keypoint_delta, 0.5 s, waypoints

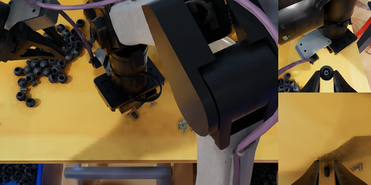R -17 739 400, 0 100 -1, 85 0 52, 18. L -129 598 426, 79 62 -6, -7 -1 -100, 16. Camera 755, 0 87 50, 100 0 0

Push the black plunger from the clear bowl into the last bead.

R502505498503501501495501497 L500500500501501516499500484
